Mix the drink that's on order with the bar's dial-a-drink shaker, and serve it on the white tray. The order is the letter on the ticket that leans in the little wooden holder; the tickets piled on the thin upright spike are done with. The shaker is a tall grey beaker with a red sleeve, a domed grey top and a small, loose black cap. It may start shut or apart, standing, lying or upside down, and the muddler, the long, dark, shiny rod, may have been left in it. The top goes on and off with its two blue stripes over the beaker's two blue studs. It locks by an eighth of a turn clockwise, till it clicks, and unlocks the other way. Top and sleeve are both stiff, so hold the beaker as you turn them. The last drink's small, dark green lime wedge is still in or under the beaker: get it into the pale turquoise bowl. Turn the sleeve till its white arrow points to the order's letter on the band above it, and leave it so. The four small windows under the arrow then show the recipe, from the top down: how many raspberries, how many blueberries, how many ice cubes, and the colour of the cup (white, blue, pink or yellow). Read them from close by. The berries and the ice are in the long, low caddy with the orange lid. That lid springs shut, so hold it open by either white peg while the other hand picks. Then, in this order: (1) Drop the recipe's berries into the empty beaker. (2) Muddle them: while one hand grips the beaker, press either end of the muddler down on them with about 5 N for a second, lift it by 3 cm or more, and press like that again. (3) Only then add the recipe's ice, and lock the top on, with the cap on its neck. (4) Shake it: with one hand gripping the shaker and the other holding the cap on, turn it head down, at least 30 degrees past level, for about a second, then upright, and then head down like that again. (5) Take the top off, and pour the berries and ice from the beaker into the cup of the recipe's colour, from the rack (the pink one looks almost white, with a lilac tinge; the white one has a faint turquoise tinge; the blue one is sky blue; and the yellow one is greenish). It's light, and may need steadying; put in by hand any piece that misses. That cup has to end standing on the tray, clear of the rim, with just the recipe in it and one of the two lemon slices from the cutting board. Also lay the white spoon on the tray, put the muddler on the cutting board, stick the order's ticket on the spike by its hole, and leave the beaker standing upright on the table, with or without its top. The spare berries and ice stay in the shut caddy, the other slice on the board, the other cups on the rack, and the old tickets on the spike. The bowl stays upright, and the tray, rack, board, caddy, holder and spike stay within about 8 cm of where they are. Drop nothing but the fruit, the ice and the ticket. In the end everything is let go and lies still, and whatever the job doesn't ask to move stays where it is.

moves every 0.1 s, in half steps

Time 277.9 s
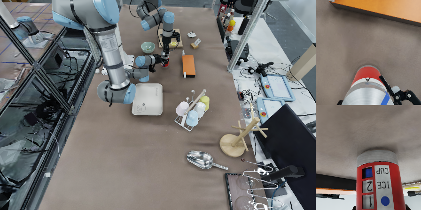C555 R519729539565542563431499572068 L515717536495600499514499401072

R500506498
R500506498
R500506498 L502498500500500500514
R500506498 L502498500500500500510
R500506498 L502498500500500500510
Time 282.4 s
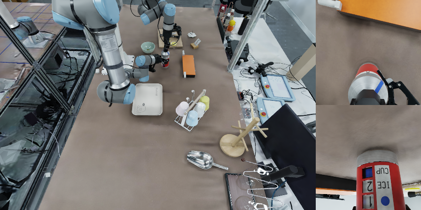C555 R519729539565542563430500572068 L516704536495600499515500401038

R537402468 L533408472
R548370462 L544378463
R553350456 L551358456
R559336451 L557344451
R546370463 L544378463
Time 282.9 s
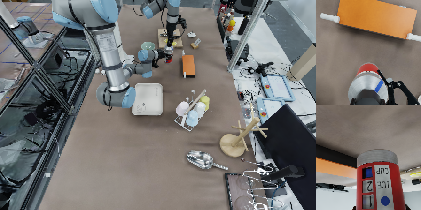C555 R526711533565543563430500572068 L523686530495600499515500401038

R548366460 L546374461
R548360458 L546368461
R553346454 L551354456
R557334451 L557342451
R546368461 L544376463
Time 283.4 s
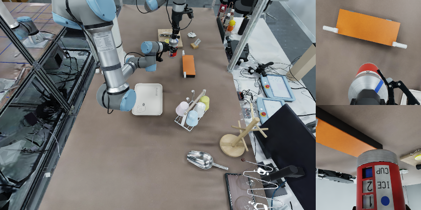C555 R534690527565543563431500572068 L531665524495600499515500401038

R546366459 L544372461
R544370461 L544376463
R548364458 L546370461
R542392461489500489490 L533400474487500489490
R534422466475500479490 L517430488475500479490
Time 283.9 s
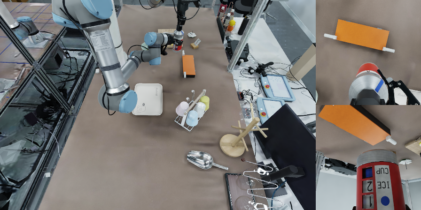C555 R541672521565543562431502572068 L537647518496600498515498401038

R529450471464500468490 L504462500464500468490
R523468475457500461490 L495482509458500463490
R522474477453500457490 L490496515453500459490
R518480480453500457490 L484504516451500457490
R516480482451500457490 L484508516449500457490
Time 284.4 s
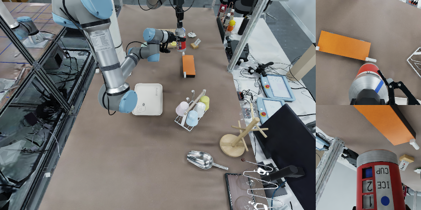C555 R545668516574542552434530569068 L537644519515596476512474404038

R516478482451498457490 L484508516449500457490
R514476484451498455490 L484508516449500457490
R514476484451498455490 L484510516449500455490
R513474487451498455490 L483510514449500455490
R513474487451500455490 L485510514449500455490
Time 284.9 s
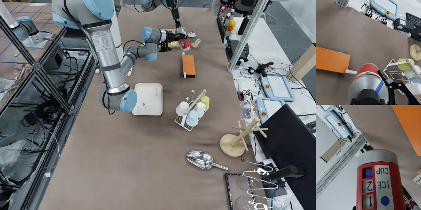C555 R547665513583536542444561556068 L535646521536581453503448414038

R511474487451500457490 L485512514449500455490
R511474489449500457490 L487512513449498457490
R509472491449500457490 L487514513447498458490
R509470491449498457490 L489514511447498458490
R507470493451498457490 L489516511447500458490
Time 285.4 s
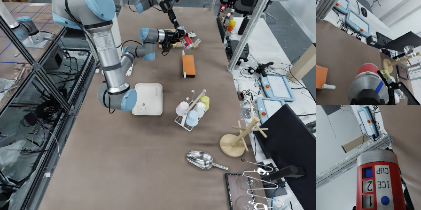C555 R550662511590527533462585537068 L533648523552555434489429431038

R506470495451498457490 L491518511447500456490
R504470498451498457490 L491518511449500455490
R502470500451498457490 L491520509449500455490
R500470502451498457490 L493520509449500457490
R498470504449500457490 L493520509449500457490
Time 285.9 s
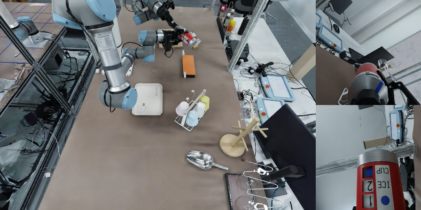C555 R551657509595513528483598512068 L532651524560523424470418452038

R497470506449500457490 L495522507449500457490
R495470507451500457490 L497522506449498457490
R495478507462498468490 L496516504460498468490
R495478507464498470490 L498514502462498470490
R495480509467498472490 L498514502465498472490
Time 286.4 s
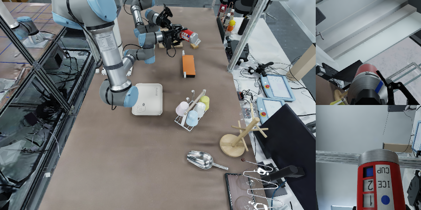C555 R551653509596500527503599489068 L532654524562492422453416471038

R495482509469498473490 L500512502467500474490
R495482509469500473490 L500512500469500473490
R495484509471500475490 L502512500469500475490
R495484509471500477490 L502510498471500475490
R495486509475500479490 L502508498473500479490
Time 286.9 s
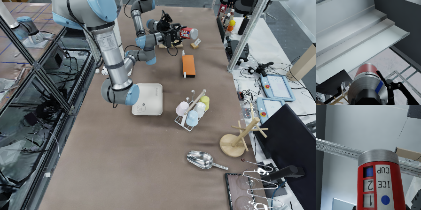C555 R550650510596491527516595473068 L532656524559472425442420485038

R493488509476498481490 L502508498476500481490
R493488509478498482490 L502506498478500482490
R493490509480498484490 L502506498480500484490
R495490509482498486490 L502504498480498484490
R495492509484498486490 L502504498482498486490
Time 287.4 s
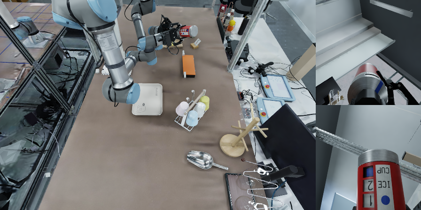C555 R550648510595485529525590463068 L533658524556458428435425493038

R495492509485498488490 L502504498482498486490
R495494509487498489490 L502502498487500489490
R495494509487500489490 L502502498487500489490
R495494509487500489490 L502502498487500489490
R495494509487500489490 L502502498487500489490
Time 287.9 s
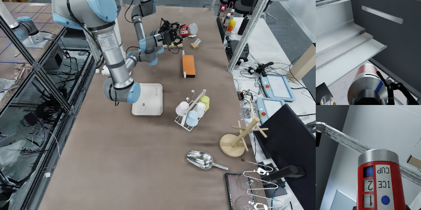C555 R549647511594482530530585457068 L533659523553450432430428499038

R495494509487500489490 L502502498487500487490
R495492509487498487490 L502502496487500487490
R495492509485498488490 L502500496485500488490
R495492509485498488490 L502500496485500488490
R497494508489498491490 L502500498489500491490
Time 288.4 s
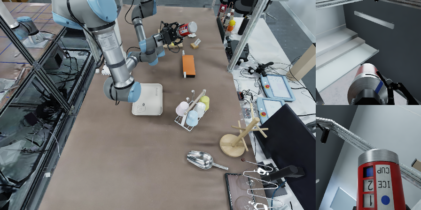C555 R549646511592478531535580451068 L533660523550442436426433504038

R497496508491498495490 L502498498491500493490
R499498506 L502496498496500496490
R499498506 L502496498
R498498504 L502496498
R498500504 L502496498
